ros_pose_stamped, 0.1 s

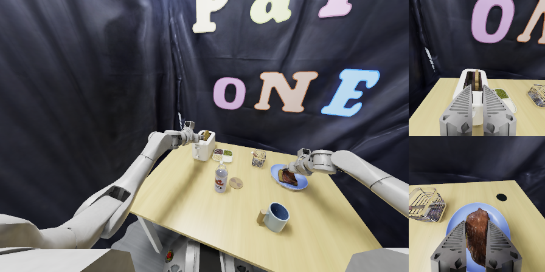R 438 -537 79, 59 -25 -77, -39 -92 0, 63. L 626 52 233, 83 -37 -42, -37 -93 9, 30. Base. Camera -119 25 660, 87 0 -50, 0 -100 0
right_pose: {position: {x: 0.4383, y: -0.5371, z: 0.0791}, orientation: {x: 0.923, y: -0.185, z: 0.332, w: 0.066}}
right_gripper: {position: 0.0630}
left_pose: {position: {x: 0.6265, y: 0.0523, z: 0.2330}, orientation: {x: 0.833, y: -0.136, z: 0.519, w: 0.137}}
left_gripper: {position: 0.0305}
base: {forward: 0.0000, left: 0.0000, turn_left: 0.000}

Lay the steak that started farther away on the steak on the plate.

right_pose: {position: {x: 0.4469, y: -0.5414, z: 0.0761}, orientation: {x: 0.922, y: -0.186, z: 0.334, w: 0.066}}
right_gripper: {position: 0.0582}
left_pose: {position: {x: 0.6263, y: 0.0522, z: 0.2331}, orientation: {x: 0.833, y: -0.136, z: 0.519, w: 0.137}}
left_gripper: {position: 0.0310}
